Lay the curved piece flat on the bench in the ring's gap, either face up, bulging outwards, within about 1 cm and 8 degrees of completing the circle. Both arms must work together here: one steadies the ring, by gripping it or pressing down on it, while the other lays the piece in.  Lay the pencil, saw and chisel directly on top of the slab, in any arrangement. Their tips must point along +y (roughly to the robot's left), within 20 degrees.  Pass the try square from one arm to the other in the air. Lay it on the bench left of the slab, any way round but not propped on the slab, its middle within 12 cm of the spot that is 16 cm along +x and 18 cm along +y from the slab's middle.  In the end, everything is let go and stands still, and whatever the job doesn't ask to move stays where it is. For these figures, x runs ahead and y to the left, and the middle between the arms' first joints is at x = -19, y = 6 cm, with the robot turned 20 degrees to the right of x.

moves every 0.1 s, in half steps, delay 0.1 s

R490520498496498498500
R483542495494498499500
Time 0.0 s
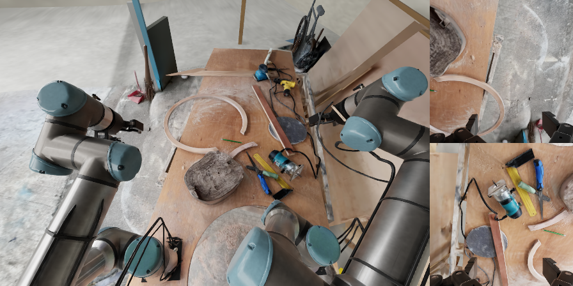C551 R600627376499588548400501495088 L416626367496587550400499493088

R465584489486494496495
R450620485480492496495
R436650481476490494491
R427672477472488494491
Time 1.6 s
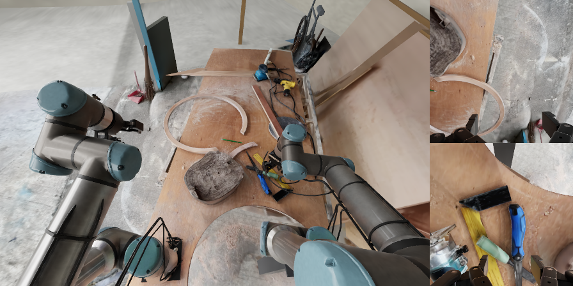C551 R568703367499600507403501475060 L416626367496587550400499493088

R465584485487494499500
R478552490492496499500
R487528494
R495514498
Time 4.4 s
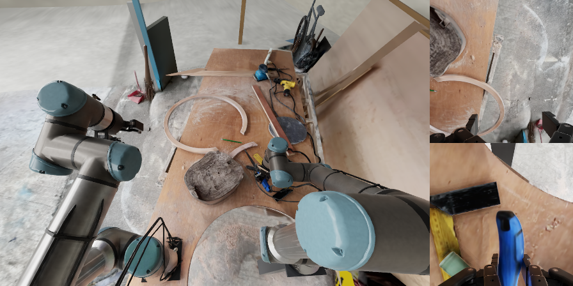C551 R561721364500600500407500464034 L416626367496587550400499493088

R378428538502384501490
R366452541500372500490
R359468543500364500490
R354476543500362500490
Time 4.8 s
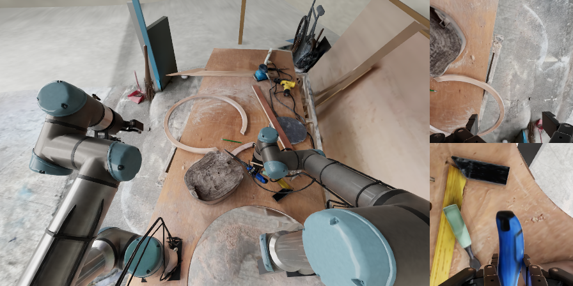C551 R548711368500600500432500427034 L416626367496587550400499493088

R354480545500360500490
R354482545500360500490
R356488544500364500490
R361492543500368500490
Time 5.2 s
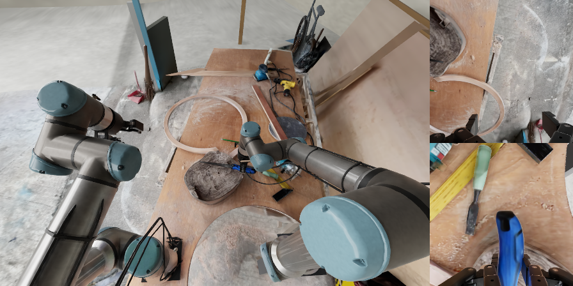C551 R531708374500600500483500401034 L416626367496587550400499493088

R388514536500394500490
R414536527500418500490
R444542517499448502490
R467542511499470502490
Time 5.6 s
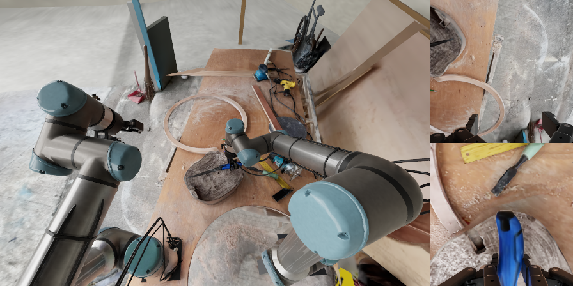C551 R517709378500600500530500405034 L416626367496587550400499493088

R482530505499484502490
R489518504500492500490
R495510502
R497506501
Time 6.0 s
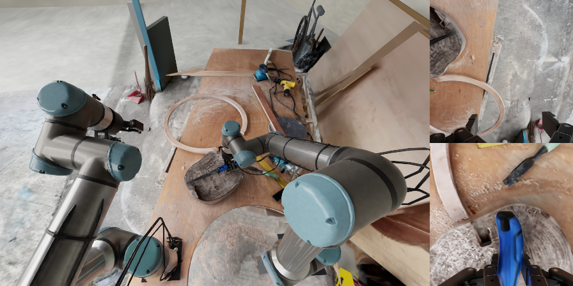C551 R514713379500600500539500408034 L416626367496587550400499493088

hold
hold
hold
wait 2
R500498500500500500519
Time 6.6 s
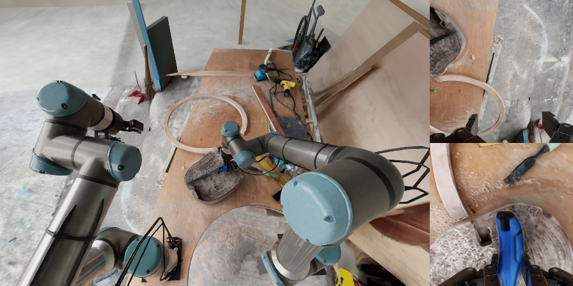C551 R514714379500600500539500408034 L416626367496587550400499493088

R500498500500500500519
R500498500500500500519
R500496500500500500519
R500474500500502500516
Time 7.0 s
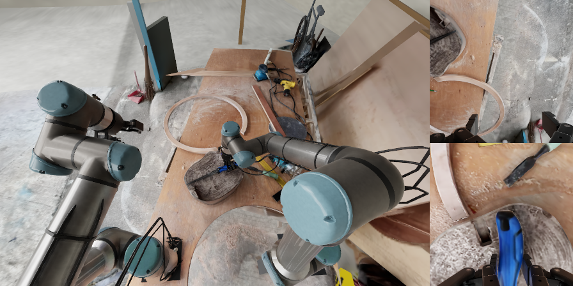C551 R514714379500600500539500408044 L416626367496587550400499493088

R503454499
R529422500500514500500
R557400499500524500500
R603426500500544500500
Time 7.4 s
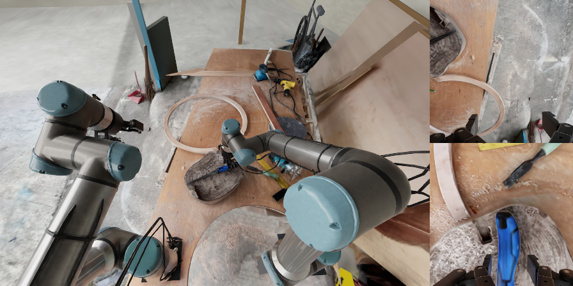C551 R514709379500600500538500407053 L416626367496587550400499493088

R643460498500562500500
R670500496500574500500
R686532495500580500500
R693550493500584500500
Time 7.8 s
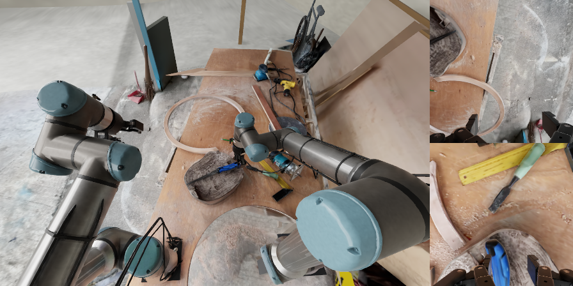C551 R529703379500600500516500401053 L416626367496587550400499493088

R697560495500586500500
R690562494500582500500
R684562494500580500500
R654552493500566500500
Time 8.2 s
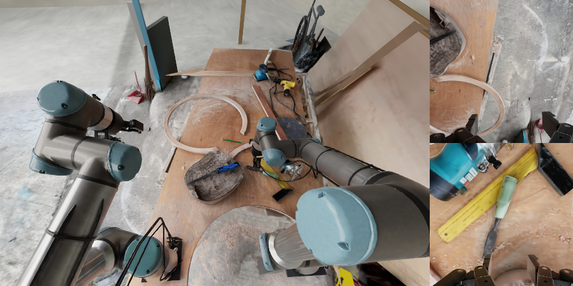C551 R553709379500600500481500402053 L416626367496587550400499493088

R625542494500554500500
R583528495500536500500
R552518497500522500500
R528510497500512500500
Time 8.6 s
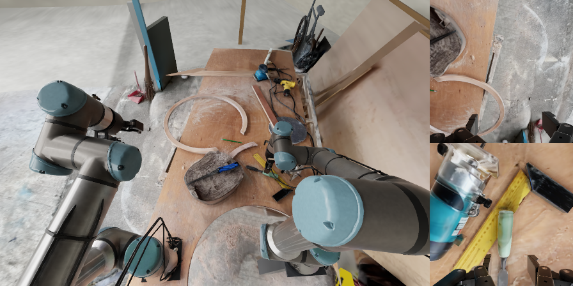C551 R569714378500600500459500409053 L416626367496587550400499493088

R514506498500506500500
R507502499
hold
hold
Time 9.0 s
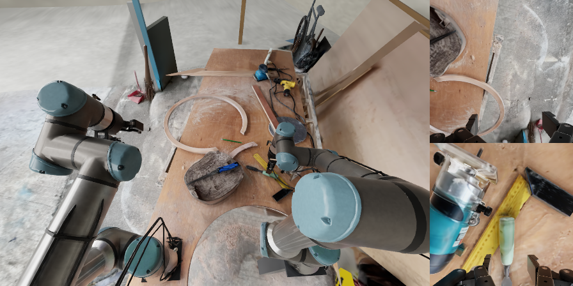C551 R571715378500600500455500410053 L416626367496587550400499493088

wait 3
R499524502
R501548503500502500500
R501570503
R502584501
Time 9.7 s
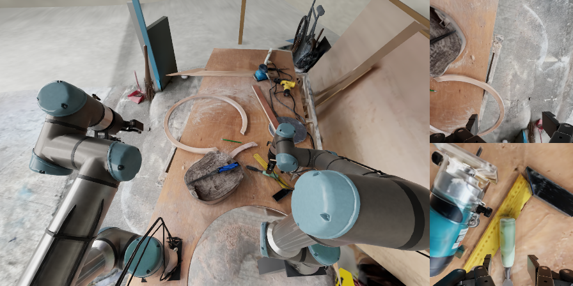C551 R571717378500600500455500411053 L416626367496587550400499493088

R500576500
R501562498
R501542498500500500460
R500526500500500500460
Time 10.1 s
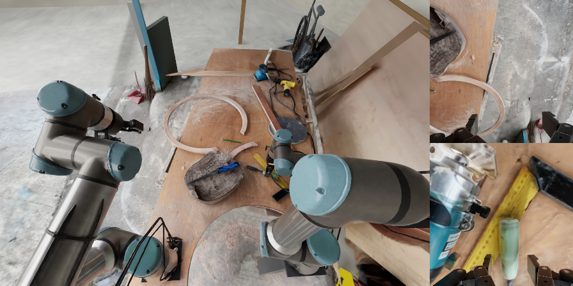C551 R572726378500600500454500411053 L416626367496587550400499493088

R500512500500500500460
R500504500
R500500500500500500460
R500496500500500500474
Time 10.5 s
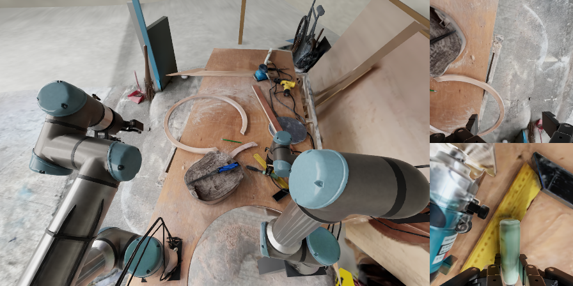C551 R572728378500600500454500411025 L416626367496587550400499493088

R500470500500500500478
R500444500500500500478
R498394499500500500478
R496350500
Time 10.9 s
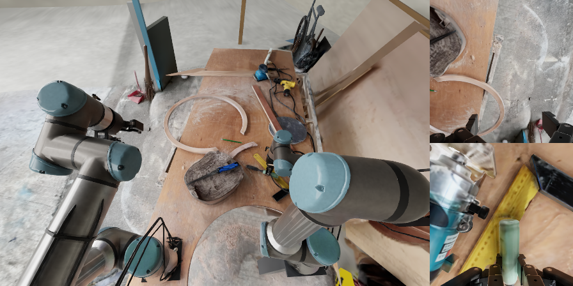C551 R572725378500600500454500411023 L416626367496587550400499493088

R463332490501486503490
R429324477500472504490
R377370461501452507490
R337418448502436510490
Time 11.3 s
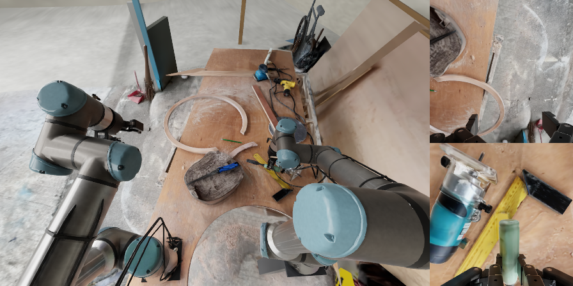C551 R568707378500600500458500409023 L416626367496587550400499493088

R308466439502426510490
R293498435501418512490
R283518433501416512490
R281528432501414513490
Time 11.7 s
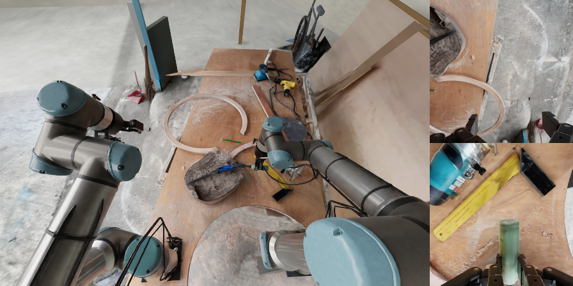C551 R547701371496600500486500401023 L416626367496587550400499493088

R283536433499414513490
R285540432499416513490
R326554443498432510490
R366566456499448508490
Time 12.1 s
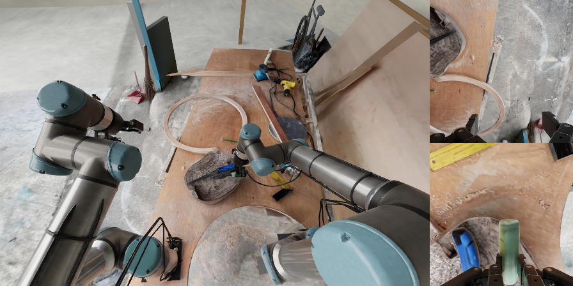C551 R521705363491600498521500402023 L416626367496587550400499493088

R414562471498466504490
R448556484499480502490
R472538490499490502490
R485524494
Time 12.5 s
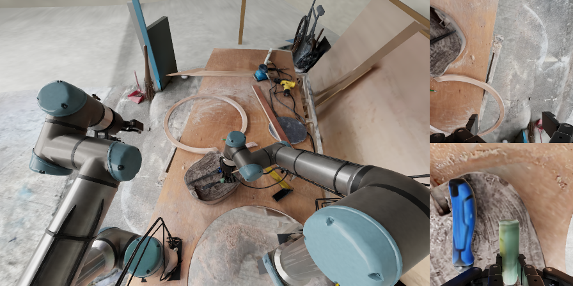C551 R509712359489599496537500407023 L416626367496587550400499493088

R493514497
R496508498
R496504498
hold
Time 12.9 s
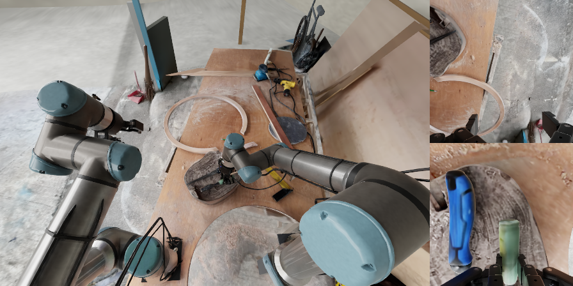C551 R508714359489599495539500408023 L416626367496587550400499493088

hold
hold
hold
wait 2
R502498501501500498524
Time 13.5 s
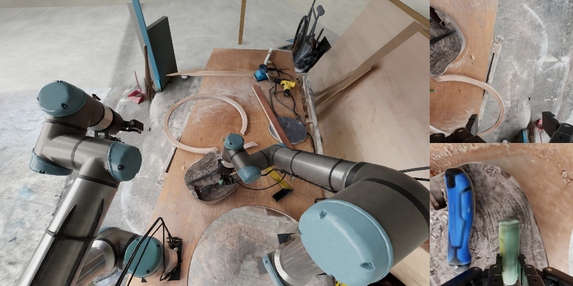C551 R507714359488599495539500408023 L416626367496587550400499493088

R502498501501500498524
R502498501501500498524
R502498501500500500524
R500472500500500500519
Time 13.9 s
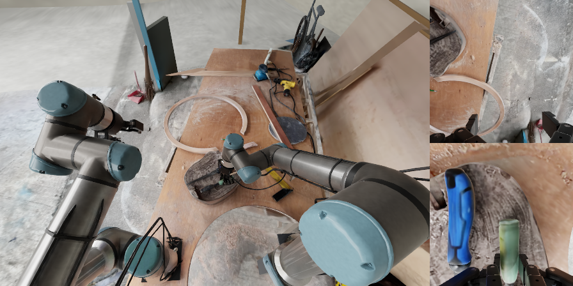C551 R507714359489599495539500408035 L416626367496587550400499493088

R500448500
R504412521500504500500
R508382541501508498500
R521408592500520496500
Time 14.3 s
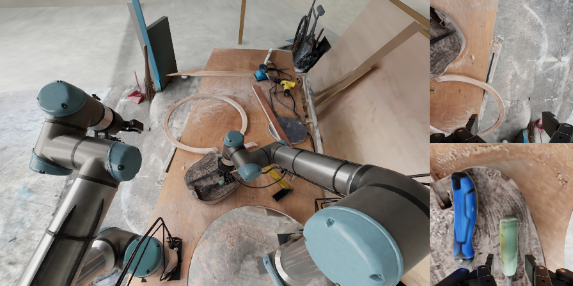C551 R507709359489599495539500408047 L416626367496587550400499493088

R530442636499530493500
R538482672499540493500
R543512694500544491500
R547528706500546491494
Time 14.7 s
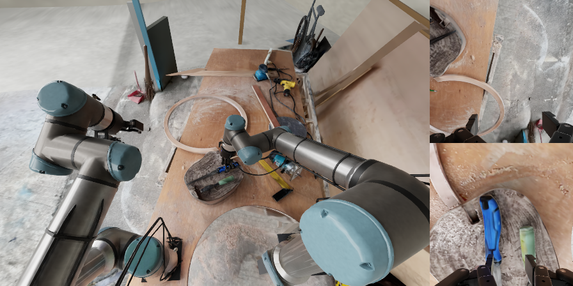C551 R510700374491600496528499404047 L416626367496587550400499493088

R549536712500548491494
R549540716500548491493
R549542716500548491490
R549544716501548492500
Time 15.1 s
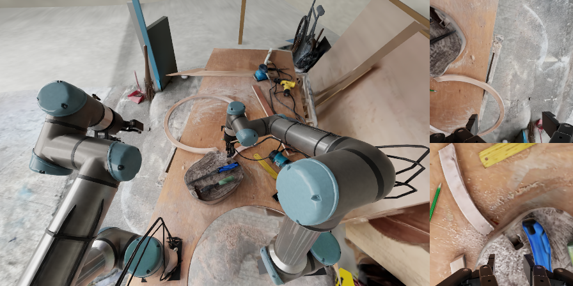C551 R515703399494600498509498400042 L416626367496587550400499493088

R549544716501550492500
R549550707501548492500
R545556699501546492500
R536564651501534494500
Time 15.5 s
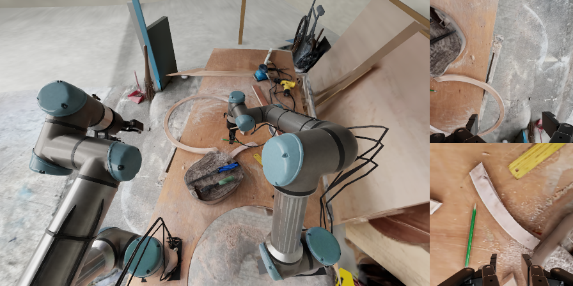C551 R521708425497600499489499401037 L416626367496587550400499493088

R527572608502524496500
R516558562501514498500
R509542534501508498500
R505526518
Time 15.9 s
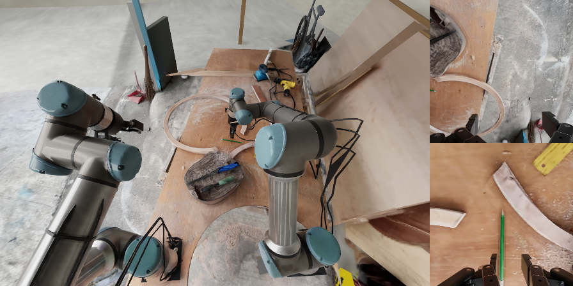C551 R524715439500600500477500403037 L416626367496587550400499493088

R503516508
R503510503
R501506503
R502504501
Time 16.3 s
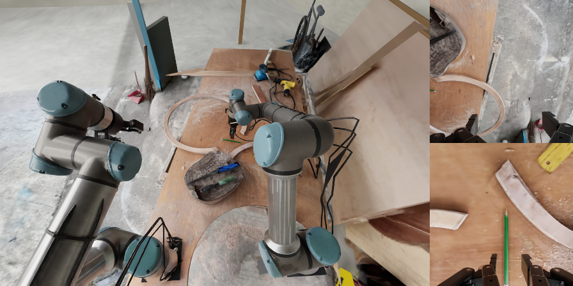C551 R525717441500600500476500403037 L416626367496587550400499493088

hold
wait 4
R500524500
R499548502
R499572502
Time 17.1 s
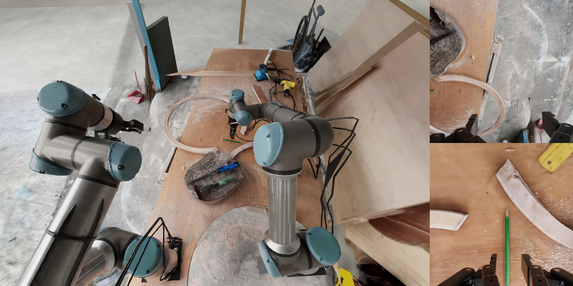C551 R525718441500600500476500403037 L416626367496587550400499493088

R499586502
R500576500
R500564500
R500542500500500500464
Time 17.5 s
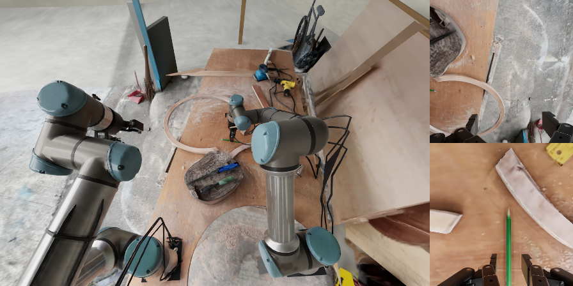C551 R525727441500600500476500403037 L416626367496587550400499493088

R500524500500500500464
R500512500500500500464
R500506500
R500502500500500500476
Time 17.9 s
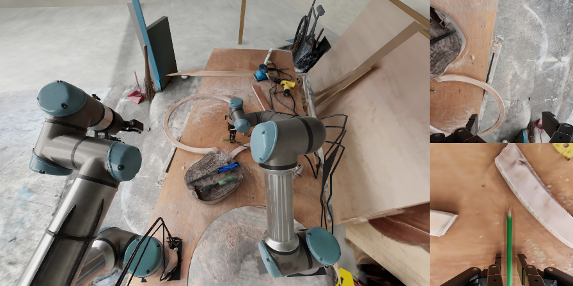C551 R525731441500600500476500403018 L416626367496587550400499493088

R500500500500500500490
R500498500500500500493
R500496500500500500493
R499474497500502500493
R497450497
R484420476500528500493
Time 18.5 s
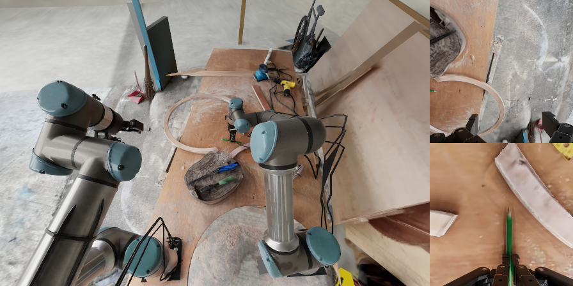C551 R525731441500600500476500403007 L416626367496587550400499493088

R470396458500554500493
R453402433500584500493
R441416415500608500493
R434432401500624500493
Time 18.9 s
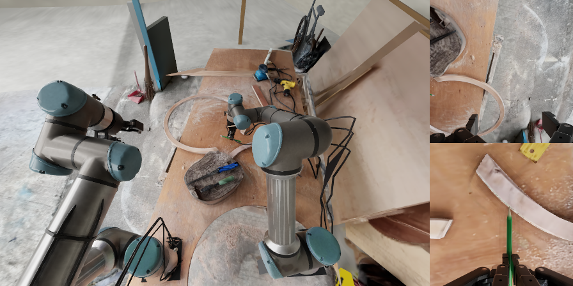C551 R522721437500600500457500410007 L416626367496587550400499493088

R429444394500632500493
R428448392500636500493
R426452391500638500493
R427452389500638500493
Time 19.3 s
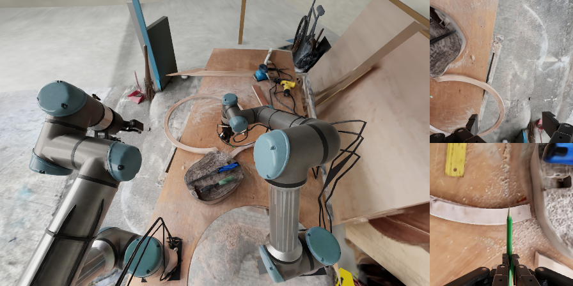C551 R514713425500600500417500444007 L416626367496587550400499493088

R425454388500638500493
R425454388500638500493
R425454388500638500493
R425454388500638500493
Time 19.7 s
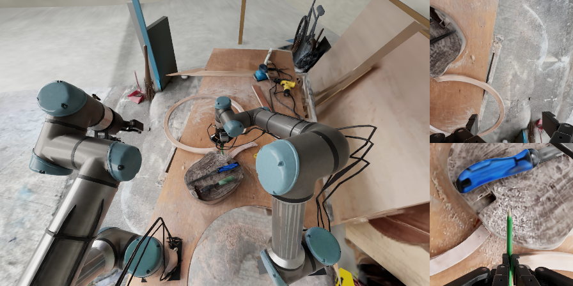C551 R505708412500600499400500499007 L416626367496587550400499493088

R427454389500638500493
R427458389500640500493
R427460389500640500493
R431502398500628500493
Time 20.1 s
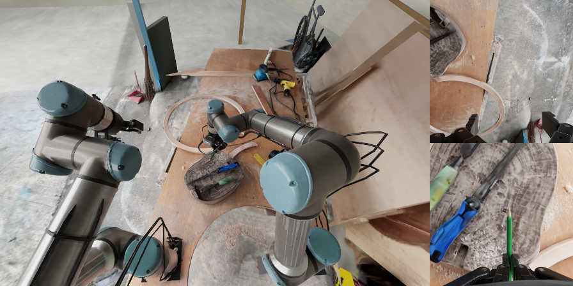C551 R496703399500600499416500554007 L416626367496587550400499493088

R437542405500616500493
R455568430500584500493
R468582453502556501493
R482574472500532500493
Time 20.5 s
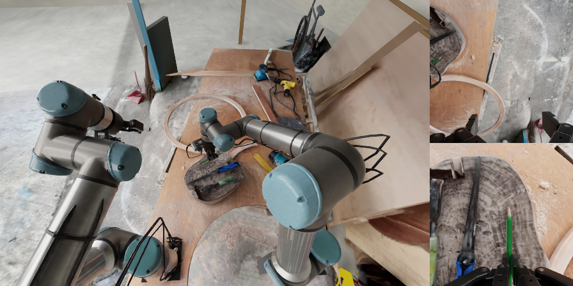C551 R489706388500600500451500587007 L416626367496587550400499493088

R489560484500516500493
R495538491500508500493
R498522495
R499512497
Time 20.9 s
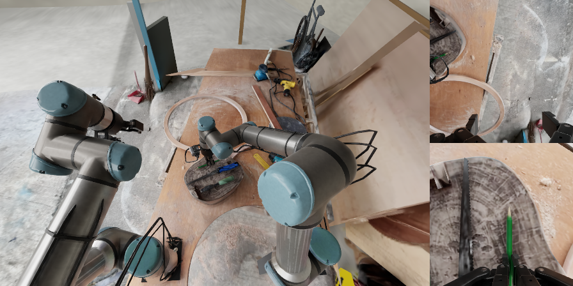C551 R487714385500600500460500592007 L416626367496587550400499493088

R499506497
hold
hold
hold
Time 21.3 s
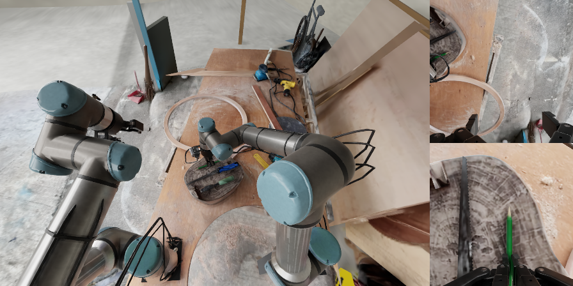C551 R487715385500600500461500592007 L416626367496587550400499493088

hold
hold
R499498502500500500523 L510520511497492497500
R499498502500500500523 L521538522495486491500
R499496502500500500523 L543578545489472484500
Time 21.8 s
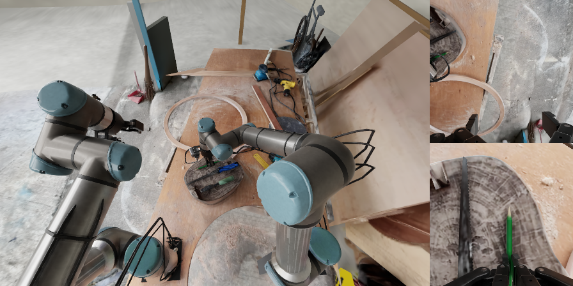C551 R487715385500600500461500592007 L416626367496587549400499492088

R499496502500500500523 L561610564484460478500
R501474503500500500514 L576638581479448473493
R505454504 L587656591476440470493
R536440527500498500505 L593666596476436470489
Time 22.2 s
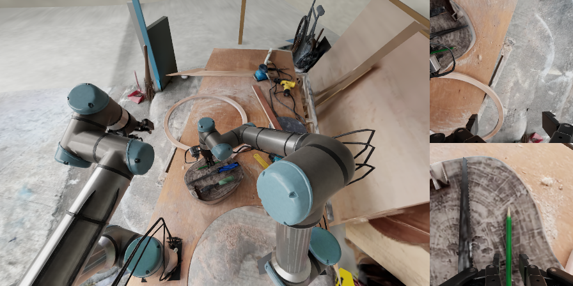C551 R487714385500600499461500592030 L422638374496590544403507477088

R567434551500494500505 L596672599475434472490
R604460581500492500511 L596674599475432473492
R630486601500488500511 L598676600474430475493
R647512613502488501512 L598678600473430477493
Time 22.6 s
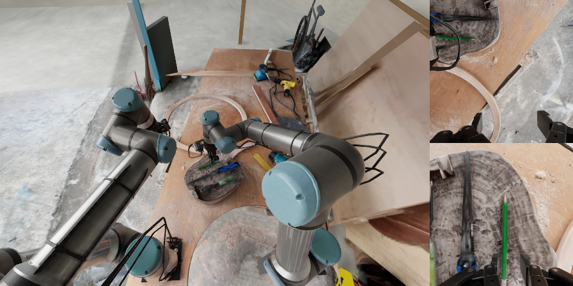C551 R494708390500600499459501591034 L434658387497594533414514451077

R657528620502486501511 L598678600472428479493
R663538622502486501512 L598676600473428482494
R666544624500486500511 L598676600473428482494
R661544621500486500512 L598676600473428486493
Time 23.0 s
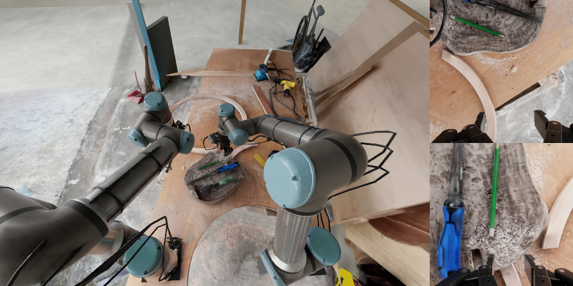C551 R512710404500600500454500589045 L445679399498598521434514426070

R656542617500486500511 L598676600473428486494
R631534599500490500508 L594672598474428491493
R607528580500492500507 L593668596474430491493
R572518554 L578642580478442495500
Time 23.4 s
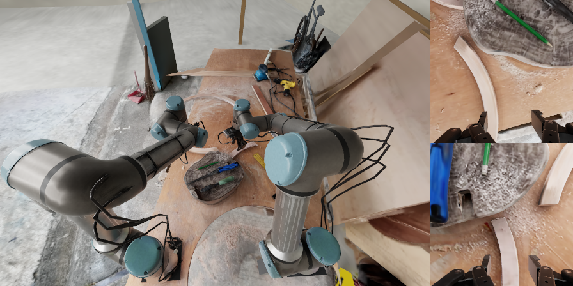C551 R530715418500600500449500586056 L457700411499600509460508409064

R544512535 L565616566482452496500
R524506519 L544578544487468499500
R513502510 L527548527492480499500
R508502506 L515526515496490500500
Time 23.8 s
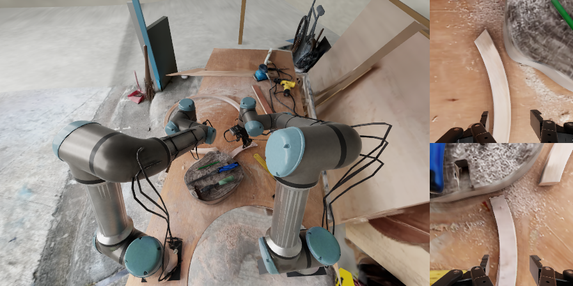C551 R536717423500600499448500585058 L465714419500600501480501402060

R505500504 L508514508
R503500503 L503508503
L502504501
hold
